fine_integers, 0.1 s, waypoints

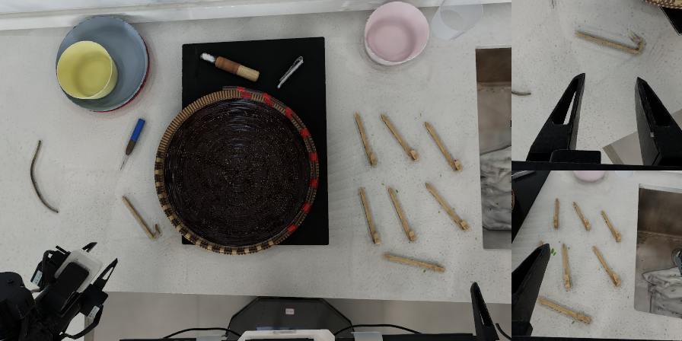R 140 -323 207, 94 6 -34, 7 -100 3, 101. L 202 298 149, 49 -15 -86, -63 -75 -23, 39. Camera 297 -26 706, 6 9 -99, -6 -99 -10
14036,-32326,20702,-25566,-1208,-17972,10100,20224,29791,14853,-27768,11008,-8182,3890

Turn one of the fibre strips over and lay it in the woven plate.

14036,-32326,20702,-25566,-1208,-17972,10100,21588,28647,12934,-27590,13124,-6652,3878
